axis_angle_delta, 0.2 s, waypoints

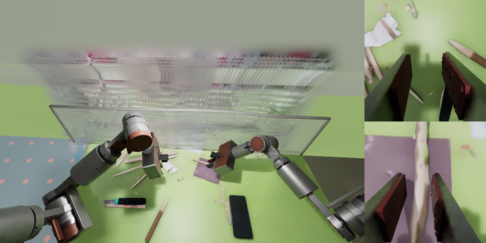R 546 -136 22, 20 54 -82, 94 -34 0, 22. L 435 100 156, 2 -17 -99, -99 -17 1, 26. Base. Camera 61 -1 814, 71 1 -71, 0 -100 -1

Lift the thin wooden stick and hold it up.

right position: -0.2 -0.3 0.7; gripper: 2.1
left rotation: -0.12 0.22 0.97 0.1; gripper: 2.6
base: 0.0 0.0 0.0
